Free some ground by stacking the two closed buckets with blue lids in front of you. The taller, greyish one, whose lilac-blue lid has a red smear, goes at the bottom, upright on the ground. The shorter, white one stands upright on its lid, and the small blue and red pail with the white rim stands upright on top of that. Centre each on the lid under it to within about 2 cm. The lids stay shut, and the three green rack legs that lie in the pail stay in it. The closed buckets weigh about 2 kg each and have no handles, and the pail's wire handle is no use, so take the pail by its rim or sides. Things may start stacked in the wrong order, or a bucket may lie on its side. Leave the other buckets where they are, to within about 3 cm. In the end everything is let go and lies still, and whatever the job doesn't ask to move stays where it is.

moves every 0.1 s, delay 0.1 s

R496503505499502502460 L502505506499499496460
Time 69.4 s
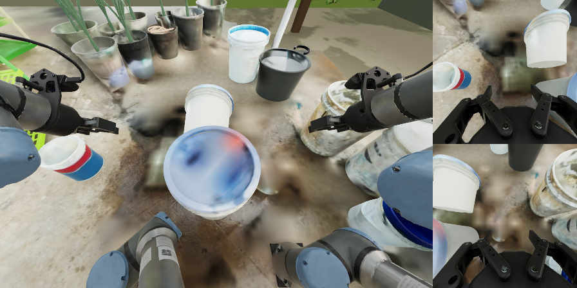C556 R585592323498590544600501503088 L407591320503589546600497501087

R492507510497504504460 L504510513499497493460
R485514521495509508460 L509521526497495486460
R480517528494512510460 L511528535496493482460
R472525539492516514460 L516539546493490476460
R468528544490518516460 L518543552491487475460
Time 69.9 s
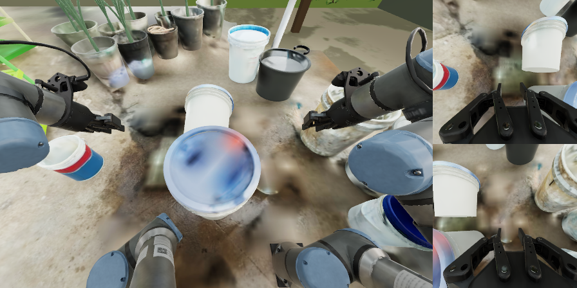C556 R578598331493592539599511491036 L410599330516589543597478508038

R465532549488520518471 L520547556489486474470
R464532550488521518486 L520547556489485476485
R464533550489521519500 L520546556489485477495
R464533550489521519500 L520546556489485479500
R465532550489520519500 L520546556488485480500
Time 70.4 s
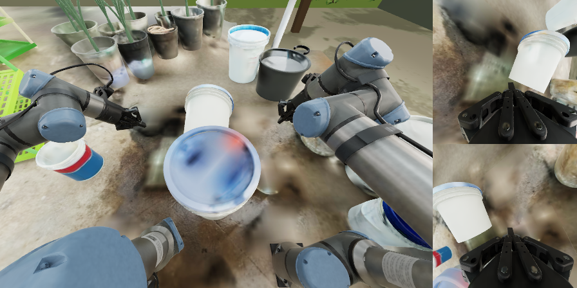C556 R564611351479594527586531460000 L419618353539585536580449532000

R465532551488520519500 L521547555488485481500
R465533550488520519500 L522547555488485482500
R465533550487519519500 L522547555489485483500
R465533550487518519500 L522547555489485484500
R465533551487518519500 L521548555489485484500
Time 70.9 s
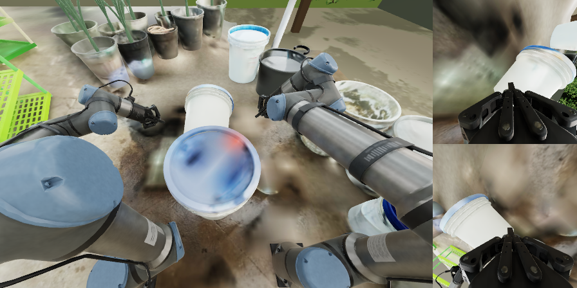C556 R546627376456588519554543427000 L429642381557576532548437561000

R465534550487517520500 L521548554490486484500
R465533549487516520500 L521548554491486484500
R470529542489512517500 L520543548493488486500
R475525537491510515500 L519538542494490488500
R483518526494507510500 L515527530496494492500
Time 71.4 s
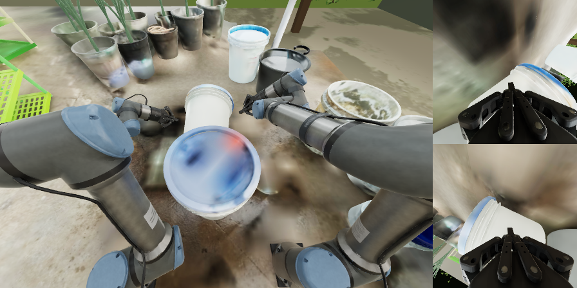C556 R530642398436575516521538410000 L438663405567565536518439577000

R488513519495505508500 L512520522497496495500
R494505509497502503500 L506509510499498498500
R497502504 L503504504
hold
hold
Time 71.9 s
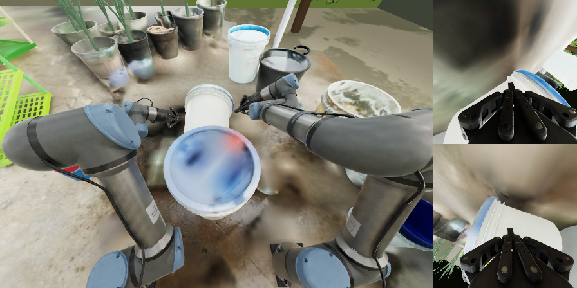C556 R526646404430570516513534407000 L442669412569562537510441580000

hold
R497502500 L504501500
R494504501 L508502500
R489507501 L516505499
R486510500 L520507499
R486509500 L518506498
R489507500 L514503499
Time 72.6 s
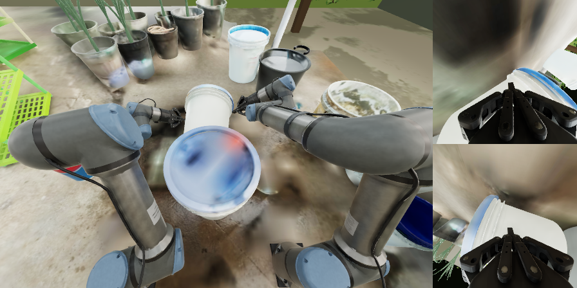C556 R522648404430570516513534407000 L447670412569562538510441580000

R494504501 L507501499
R496502500 L505500500
R498501500 L502500499
R498500500 L503500499
R498501500 L502499499
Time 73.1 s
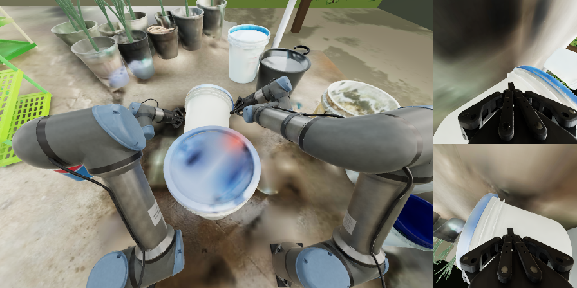C556 R519649404430570516513534407000 L450670411569562537510441580000

R498501501 L502498500
hold
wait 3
R499500500 L502499500
R498500500 L502499499
L502499499
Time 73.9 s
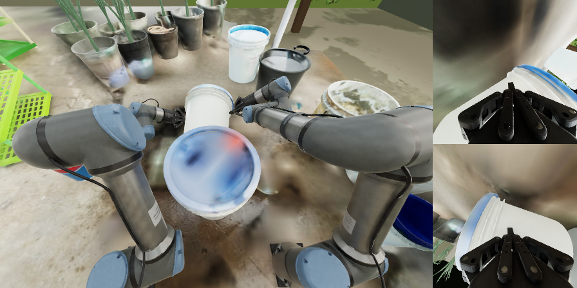C556 R519650404430570516513534407000 L451670411569562537510441580000

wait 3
R499500500 L501499500
R498500500 L502499500
L502499500
hold
L502499500
L502499500
L502499500
L502499500
L502499500
L502499500
hold
L502499500
L502499500
L502499500
hold
R498499500 L503497500
R496498499 L505496500
R497497500 L505493501
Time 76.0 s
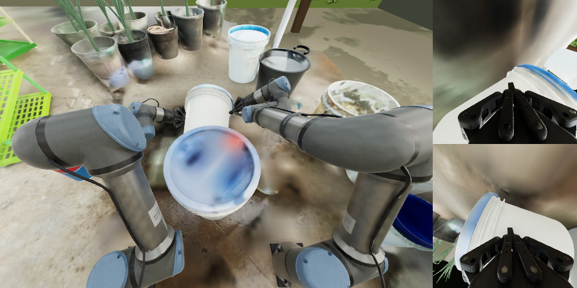C556 R518649405431570516513534407000 L451670411568563538510441580000

R498496501 L505491501
R500496503 L505484502
R501496506 L505478502
R503497508 L505472501
R503498509 L505470500
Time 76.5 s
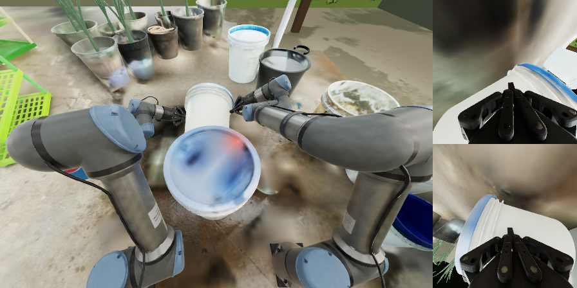C556 R519649406431571516513534407000 L451665411568563537510442581000

R502499508 L505468500
R501499508 L506469501
R499499507 L506472501
R499499507 L506475500
R498499504 L506481500
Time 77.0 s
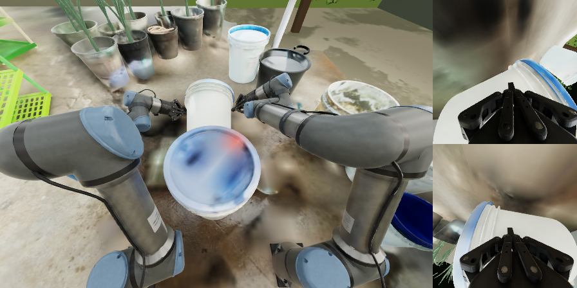C556 R522649411431571516513533407000 L452654411568563538510441580000

R497498503 L507485500
R496497500 L506492500
R496497500 L506494500
R495496499 L505496500
R495496499 L505496500
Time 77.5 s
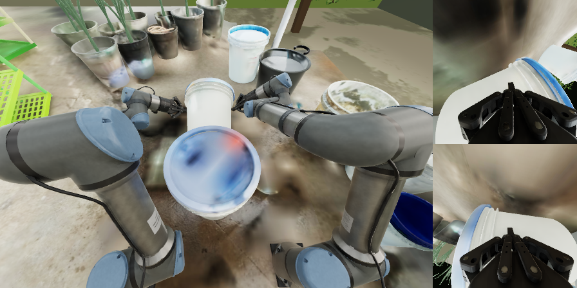C556 R522650412431571516513533407000 L452650411568563538510441580000

R495496499 L505496500
R495496499 L505497500
R495496499 L505497500
R495496499 L505496500
R495497499 L505496500
R495497499 L505497500
R495496498 L505497500
R495496498 L505497500
R495496498 L505497500
R495495500 L505495502
R495494502 L505494504
R496491506 L505491508
R496490509 L505491510
R496486513 L505489513
R495485515 L505488516
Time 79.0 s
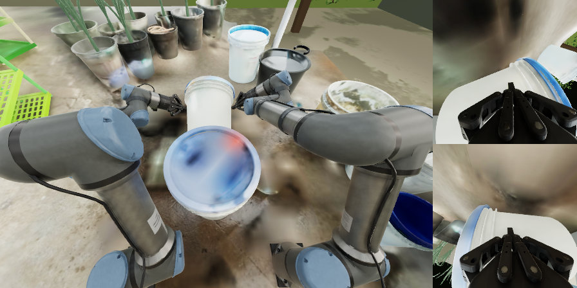C556 R522648414431571516513533407000 L452648414568563538510441580000

R495483518 L505486519
R495483519 L505485520
R496482519 L506485519
R496483517 L506486518
R496486514 L506488515
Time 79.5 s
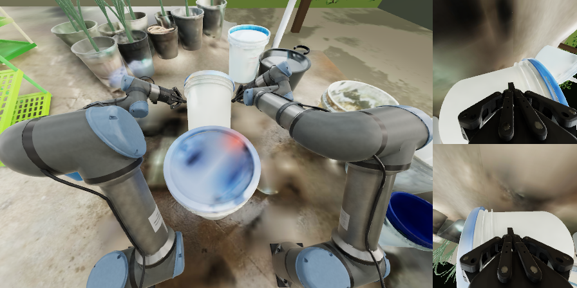C556 R522642423431571516513533407000 L452641423568563538510441580000

R495488511 L505490513
R495490508 L506492509
R500500500500500500500 L500500500500500500500
R500500500 L500500500
R504508494 L496507494
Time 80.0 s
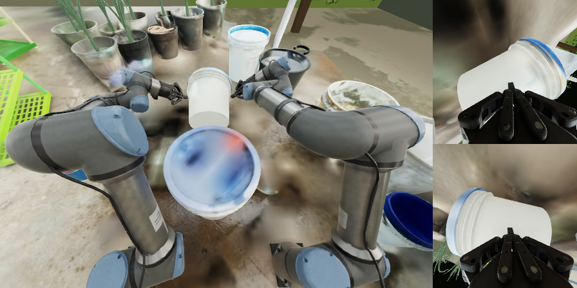C556 R521640427431570516513533407000 L452639426568562538510441580000

R501497501 L499498502
hold
hold
hold
hold
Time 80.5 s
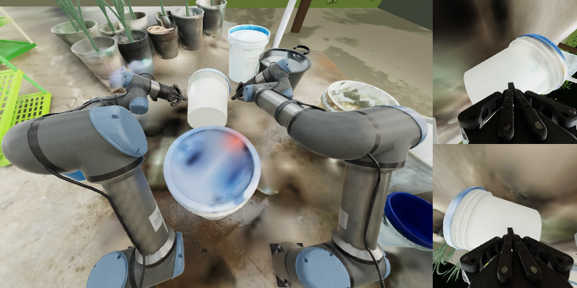C556 R522641426431571516513533407000 L452639425568563538510441580000

hold
hold
hold
hold
hold
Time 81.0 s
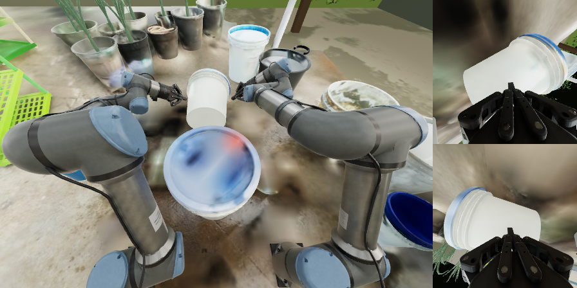C556 R522640426431571516513533407000 L452639425568563538510441580000

hold
hold
hold
hold
hold
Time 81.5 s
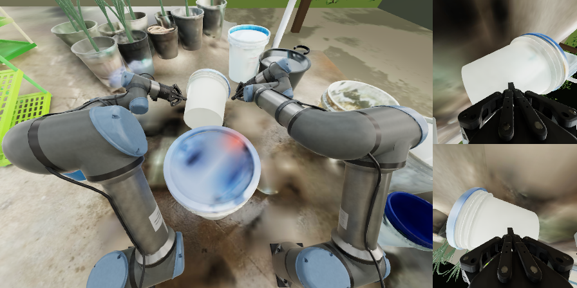C556 R522640426431571516513533407000 L452640425568563538510441580000

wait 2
R500503502500501501500 L495499500
R500506505 L490498500
R499514510500502504500 L481502505501499497500
R499520514499503505500 L478507511502498494500
R499527519500505508500 L479521523504496488500
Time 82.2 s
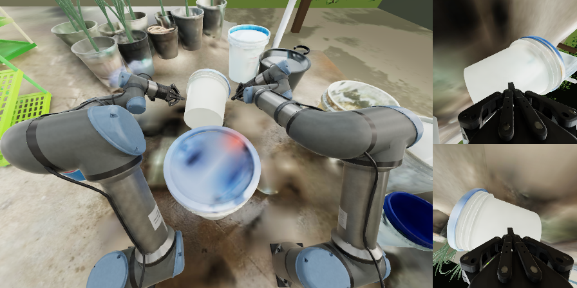C556 R522643428429569517510533406000 L447640426569561538508441580000

R499532522500505508500 L484531530506494485500
R499537524501506509500 L488539535508494487500
R499538524501506509500 L490538536509496492500
R499538523503506509500 L494540536511497496500
R499537522504505509500 L497541534512497497500
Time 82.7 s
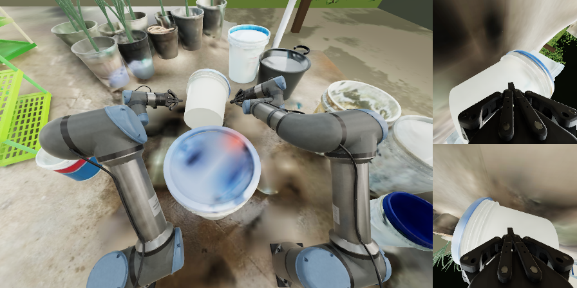C556 R521658438422558524497535406000 L441655441575543550492432572000

R499532518504504507500 L501538529513497498500
R500528516503503506500 L504534526512498499500
R500519511503502503500 L504524518509499500500
R500515508502502502500 L504518512506499501500
R499507503 L503508505503499501500
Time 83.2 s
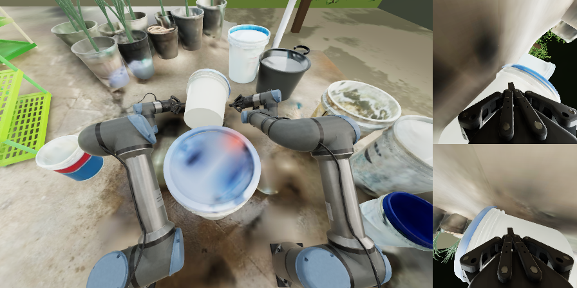C556 R521670445419549532488539409000 L441670453574532559488420559000

R499505502 L502504502
hold
hold
hold
hold
hold
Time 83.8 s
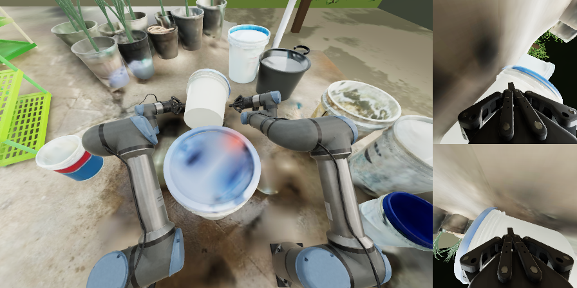C556 R521671446419548533487540409000 L441671453573532560488419557000

R499501500
R498501500
hold
hold
hold
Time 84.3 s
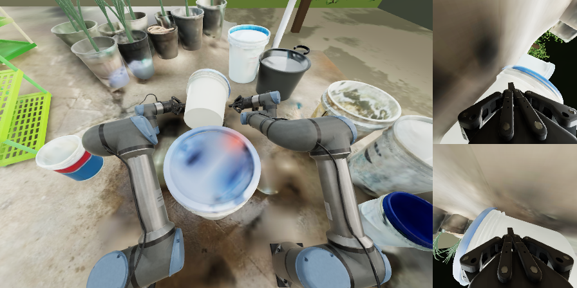C556 R521671446419549533487540409000 L441671453573532560488419557000

hold
hold
hold
L500500499
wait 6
R497500500 L503500500
R494500500 L506500500
R487500501 L513500499
R484500501 L517500499
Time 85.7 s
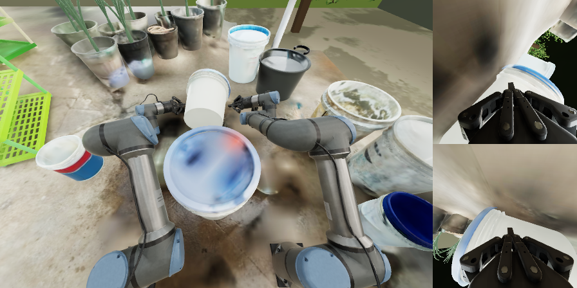C556 R519671446419549533487540409000 L443671453573532560488419557000

R485500501 L516501499
R489500501 L512500499
R493500501 L507501499
R495500500 L505501499
R497500500 L503501499
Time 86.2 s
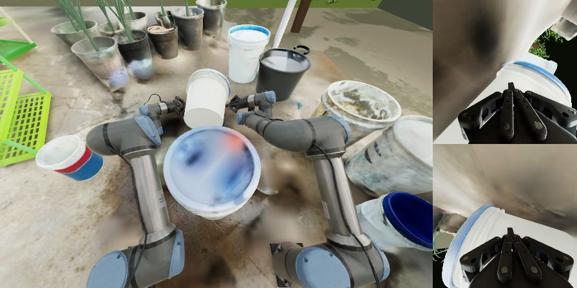C556 R514671446419549533487540409000 L448671453573532560488419557000

R496500500 L503501499
R497500500 L503501500
R497500499 L502500500
R498500499 L502500500
R497500499 L502500499
R497500499 L502500499
R497500499 L502500499
R497500499 L502500500
R498500499 L502500500
R498500499 L502500500
R497500499 L502501499
R497500499 L502501499
R497500499 L502501499
R497500499 L502501499
R497497498 L502498499
R497495497 L502496498
R497491496500498500500 L502492496499501500500
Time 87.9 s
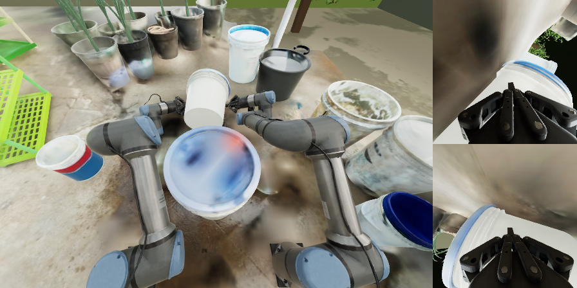C556 R514672447419549533487540409000 L449671453573532561488419557000

R496486495501497499500 L502489495
R496480493502497498500 L501484494499502502500
R496477491502497498500 L501481492
R495477489502497498500 L501479490500502503500
R495477488502496498500 L501479489500502502500
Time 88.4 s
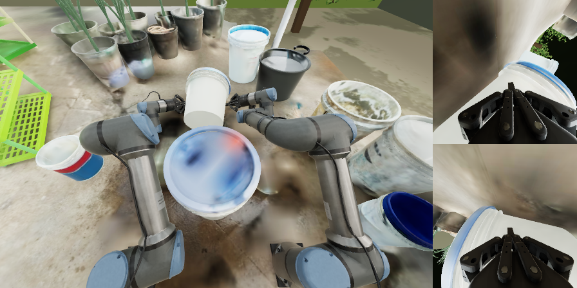C556 R514667444420551531490541409000 L449666450573534559490420559000

R494476487502496497500 L500479488500503503500
R494477486501495497500 L500480487500503503500
R494478485501496498500 L500481486500503503500
R495479484501496498500 L501482485500502502500
R494480482502496498500 L501483484500503502500
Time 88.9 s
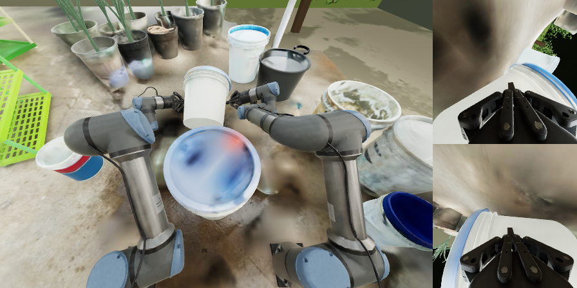C556 R514659439421554528497542409000 L448658445573538556496420560000

R494481481502496498500 L501484483500503503500
R494483481502496498500 L500485482500503503500
R494484480501496498500 L500486481500503502500
R494486480501496498500 L500488481500503502500
R495487480501496499500 L501489482500503502500
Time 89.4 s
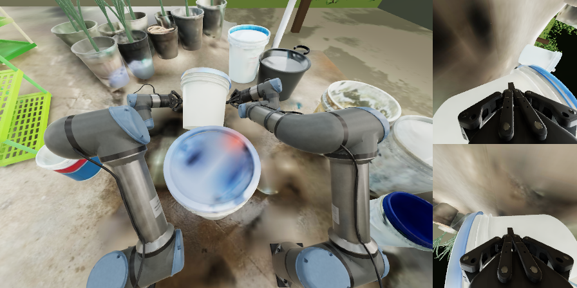C556 R513653431422557525503544410000 L447652437574542553502420560000

R495489483501496499500 L501491484
R495491485500497499500 L501493486500502502500
R495493489 L501496490
R495494491500498499500 L501497492
R496496494 L501499496
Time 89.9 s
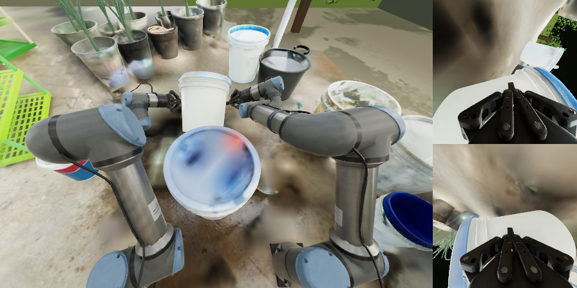C556 R513649425422558522507544410000 L447648431574544551506420560000

R496497496 L502499497
R496498497 L502500499
R496498498 L502500499
R496498498 L502500499
R496498498 L502500499
R496498498 L502500499
R496498498 L502500499
R496498498 L502500499
R496498498 L502500499
R496498498 L502500499
R496498498 L502500499
R496498498 L502500499
R496497496 L502499497
R496496494 L502498495500501500500
R495494490500498500500 L501497491500502501500
R495494488 L501496489
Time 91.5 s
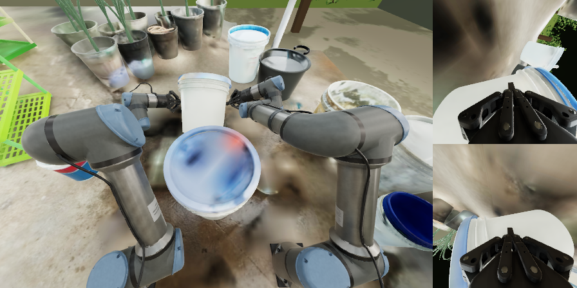C556 R513649424422559522508544411000 L446648430574544551506420560000

R495493484500497499500 L501495485500502501500
R495492482500497499500 L501494483500503501500
R495492479500496499500 L501494481500503502500
R495492478500496499500 L501494480500503502500
R495493477500496499500 L501495479500503502500
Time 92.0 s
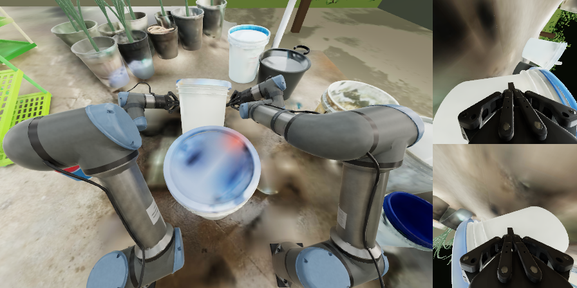C556 R512646417423560519512544411000 L446645422574546548511420559000

R495494478500497499500 L501496479500503502500
R495495478500497499500 L501497479500503502500
R500500500500500500500 L500500500500500500500
R500500500500500500500 L500500500
R499500502 L499504518
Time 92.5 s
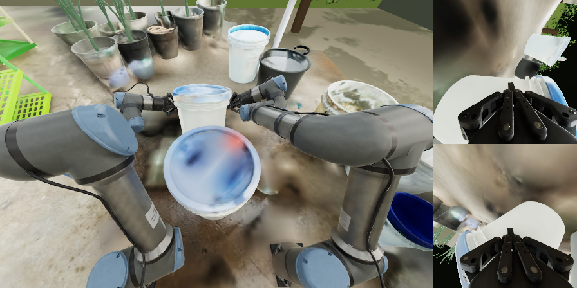C556 R511645411423562516516543411000 L446644417575548546515420559000

R498499493 L500503504
L500503504
L499502500
L499502500
L499502500
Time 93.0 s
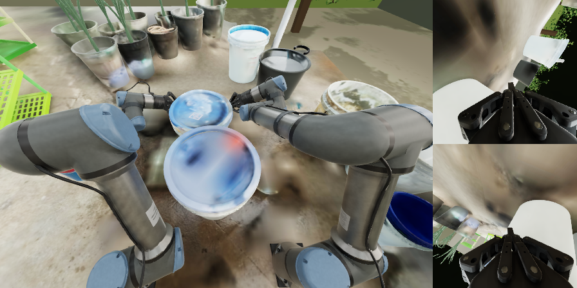C556 R511645410423561516516543411000 L446644420575547547514420559000

L499502500
L499502500
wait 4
R503499498499500501500 L496500493498499499500
R506498496498501502500 L492500486496498499500
R512498491495502503500 L486500470491496499500
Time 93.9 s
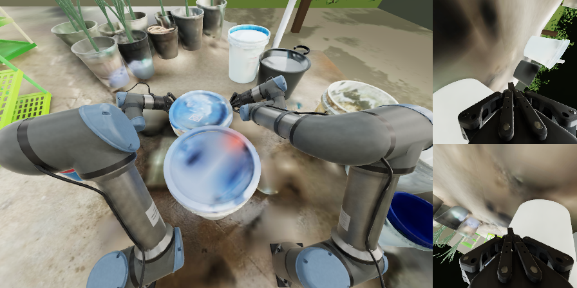C556 R512645410422561516516543411000 L445645418575548546513421560000

R515498487492502503500 L483501460488494500500
R515502477488504499500 L478503444484492501500
R513506470486506494500 L475505436483491502500
R511509466485507490500 L478505428482491501500
R511508466486507490500 L484505427482491501500
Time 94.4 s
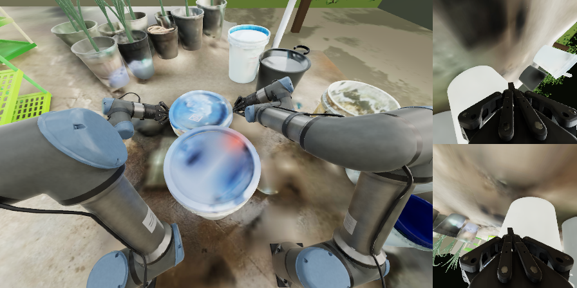C556 R518646400425565511510528404000 L436647396569558542505437578000

R509507471489505492500 L493503435485492500500
R507505475491504493500 L498502443487493499500
R504504484494503495500 L501501460492496499500
R503502488496502496500 L502500472494497500500
R502502495 L501499488
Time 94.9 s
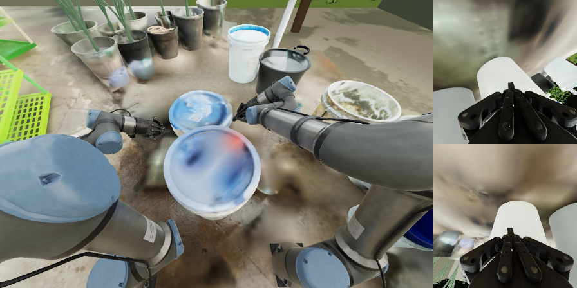C556 R521648389433574505505512401000 L434649370566566536496455589000

R500501498 L501499495
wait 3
L500498499
L501498497
L501498496
L500499498
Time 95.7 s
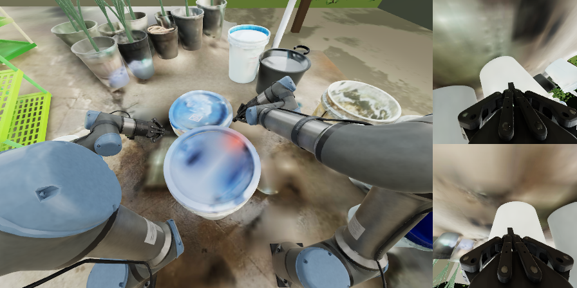C556 R522649388434575505505511401000 L434649367565567536495456590000

hold
hold
hold
hold
hold
R500501500
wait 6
R496500499 L505499501
R492499498 L509498502
R484497496 L517497504
R480495495 L521497505
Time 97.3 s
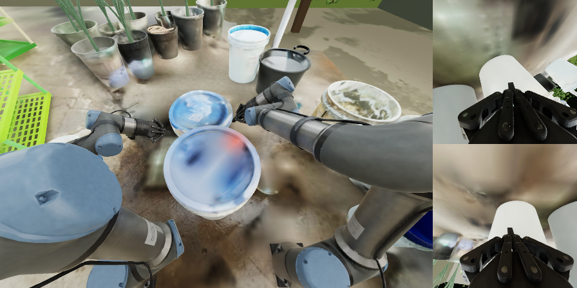C556 R520649388434575504505510401000 L436648367565567536495456590000

R482494496 L520496504
R487494497 L515497502
R493495498 L508497501
R496496499 L505498501
R498497500 L503497500
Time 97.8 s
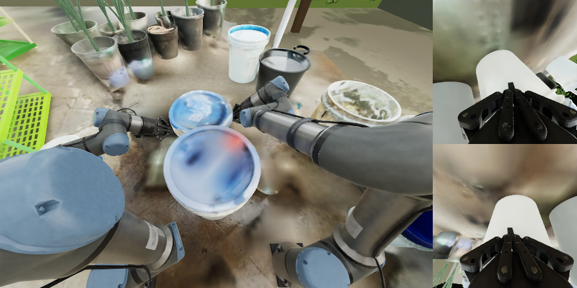C556 R513647386434575504505510401000 L442647369565567536495457590000

R498496500 L503497500
R498496500 L503497500
R499495500 L502497500
R500496500 L502497500
R500497501 L501498500
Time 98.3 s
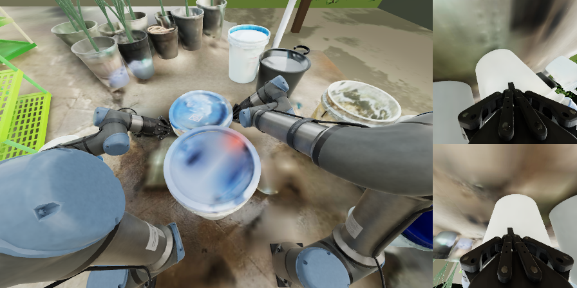C556 R513647386434575504505510401000 L443646369565567536495457590000

R500498501
R500498501
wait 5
R500498500 L500499500
R499498500 L501498500
hold
hold
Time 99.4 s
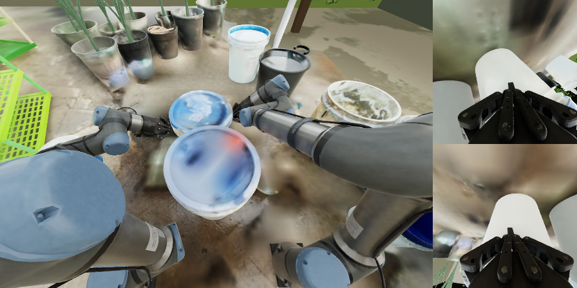C556 R513646386434575505505511401000 L443645369565567536495456590000

hold
hold
R499499500
R499498499 L500499501
L501499501
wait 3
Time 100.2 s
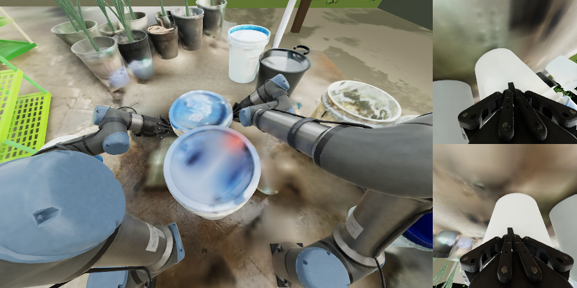C556 R512645386434575505505511401000 L444645369565567536495457590000

R499499499 L501499500
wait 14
R498497499 L502498500
R496496499 L504497500
R496495499 L503496501
R496494500 L503495503
R496493500 L502494505
R496492499 L502494505
R497491498 L502494507
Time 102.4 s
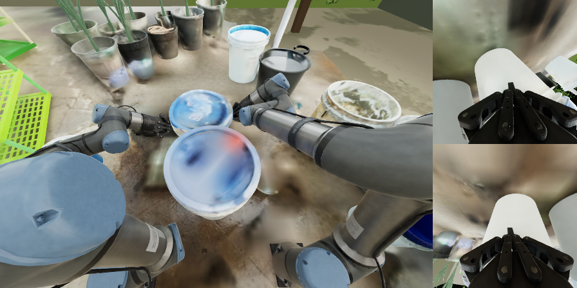C556 R513644386435576505505510401000 L443644370564568536495457590000

R497490497 L501493509
R497490496 L501492512
R497489496 L501492512
R497489495 L501492513
R497489495 L501492513
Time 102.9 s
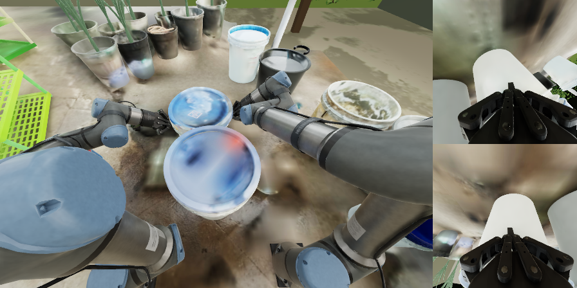C556 R513641385435576505505510401000 L443641374564568536495457590000

R497490496 L501492512
R497491497 L502492511
R497491497 L502493509
R496490498 L501493509
R496492499 L502496505
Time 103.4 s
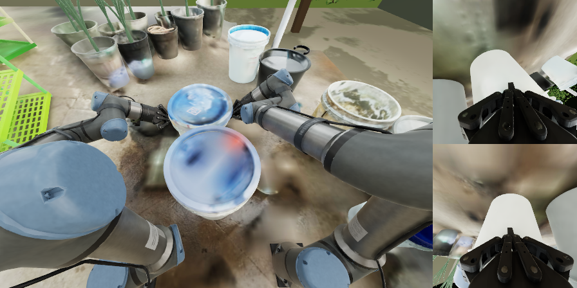C556 R513638383435576504505510401000 L442637379564567536495456590000

R497495500 L502498503
R498496500 L503500500
R498496500 L503500500
R498496500 L503499500
R498497500 L503499500
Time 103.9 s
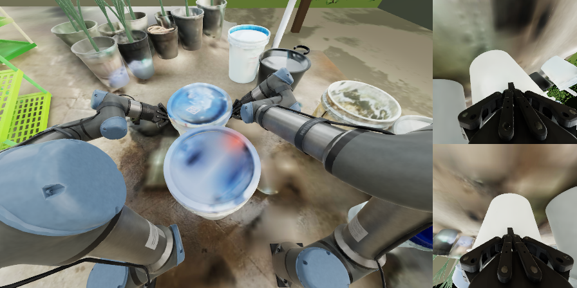C556 R512637383435576504505510401000 L442637380565567536495457590000

R498497500 L503499500
R498497500 L503499500
R498497500 L503499500
R498497500 L503499500
R498497500 L503499500
R498497500 L503499500
R498497500 L503499500
R497492500 L503495500
R497488500 L503490500
R497482500 L503484500
R497479500 L503481500
R497473500 L503475500
R497469500 L503471500
R497464501 L503465500
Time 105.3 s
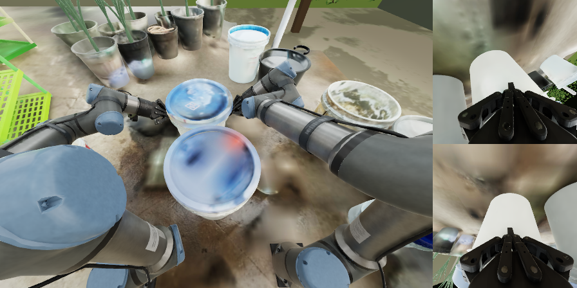C556 R512630383435576504505510401000 L442630380565567536495457590000

R497462500 L503464500
R497460500 L503462500
R497461500 L503462500
R497461500 L503462500
R497461500 L503462500
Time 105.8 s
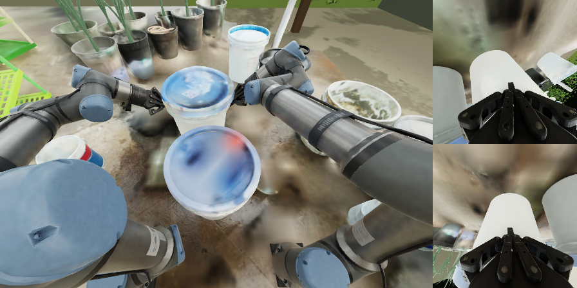C556 R512614383435576504505510401000 L442614380565567536495457590000

R497462500 L503464500
R497465500 L503466500
R497471499 L503472500
R497475499 L503476500
R497480499 L503481500
